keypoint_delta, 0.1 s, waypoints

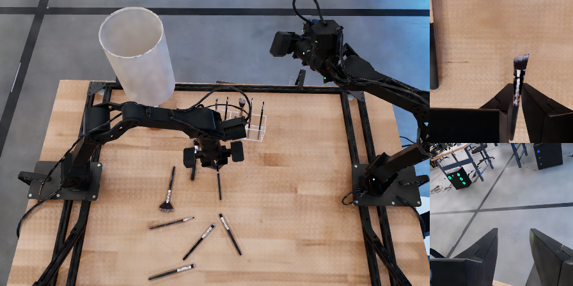R 206 724 682, -44 32 84, 87 38 31, 25. L 15 970 371, 17 97 -16, 98 -16 8, 7. Camera 1025, 1 91 42, 100 -1 0

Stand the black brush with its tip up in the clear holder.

R500501499497497500504501502 L520458529532483596548485608
